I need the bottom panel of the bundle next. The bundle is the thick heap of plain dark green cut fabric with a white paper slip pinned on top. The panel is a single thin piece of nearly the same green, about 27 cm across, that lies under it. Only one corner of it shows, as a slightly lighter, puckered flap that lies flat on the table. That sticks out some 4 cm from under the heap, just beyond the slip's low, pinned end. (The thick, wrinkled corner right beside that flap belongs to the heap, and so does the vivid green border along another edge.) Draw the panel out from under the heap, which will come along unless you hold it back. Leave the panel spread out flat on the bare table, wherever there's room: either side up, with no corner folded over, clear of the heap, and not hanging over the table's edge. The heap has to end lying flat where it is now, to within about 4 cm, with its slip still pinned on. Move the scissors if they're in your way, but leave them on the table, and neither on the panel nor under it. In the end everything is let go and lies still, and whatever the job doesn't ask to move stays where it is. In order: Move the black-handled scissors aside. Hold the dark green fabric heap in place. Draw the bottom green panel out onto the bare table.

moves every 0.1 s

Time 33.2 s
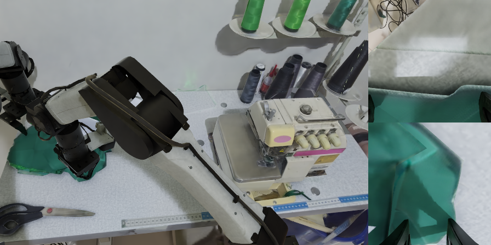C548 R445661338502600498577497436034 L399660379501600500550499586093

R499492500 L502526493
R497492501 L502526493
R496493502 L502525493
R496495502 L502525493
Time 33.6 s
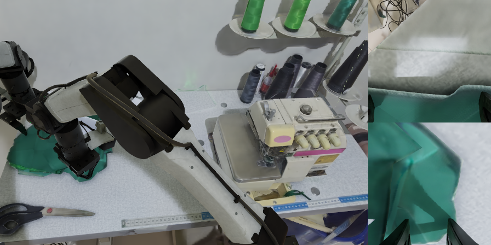C548 R446659338503600497577496437034 L399660379501600500550499586093

R496498502 L502525493
R497501502 L502525493
R497501502 L502525493
R497501502 L502526493
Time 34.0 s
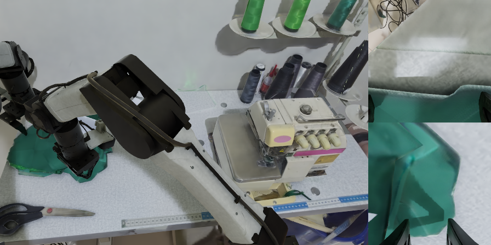C548 R445659338502600497578497437034 L399660379501600500550499586093

R497501502 L502525493
R497501502 L502525493
R497501502 L502525493
R498501502 L502525493
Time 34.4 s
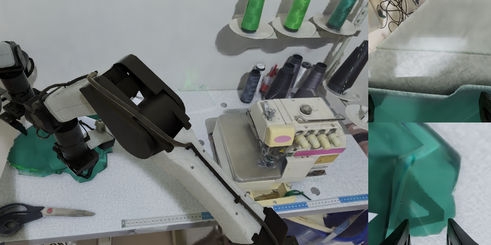C548 R445659338502600498578497437034 L399660379501600500550499586093

R498501502 L502525493
R499501502 L502525493
L502525493
R500504501 L502525493
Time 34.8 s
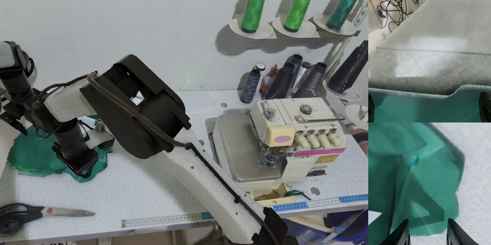C548 R445659338501600498578498437034 L399660379501600500550499586093

R500506501 L502525493
R501509500 L502525493
R502512500 L502525493
R503514499 L502525493
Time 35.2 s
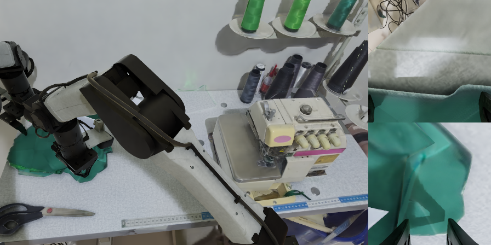C548 R443659339499600499578500437034 L399660379501600500550499586093

R504517498 L502525493
R506520497 L502525493
R507522497499500497500 L502524493
R508525496498500496500 L502524493
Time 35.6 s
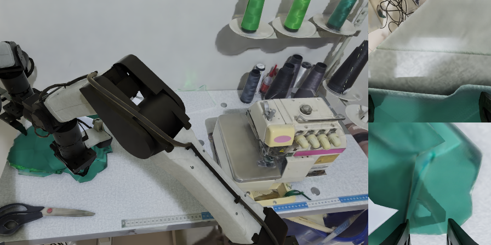C548 R442659340497600500578502437034 L399660379501600500550499586093

R510528495498500495500 L502524493
R510529494498500495500 L502524493
R512529494497500495500 L502524493
R513526493497500494466 L502524493
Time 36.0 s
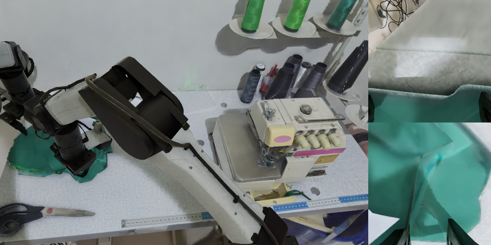C548 R442661340497600501578503437024 L399660379501600500550499586093

R513524493497500494466 L502524493
R500500500500500500486 L502525493
L502525493
L502524493
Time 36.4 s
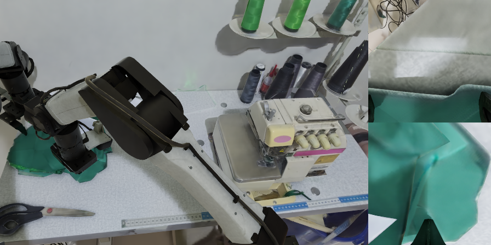C548 R442661340497600501578503437000 L399660379501600500550499586093

L502525493
L502525493
L502525493
L502525493
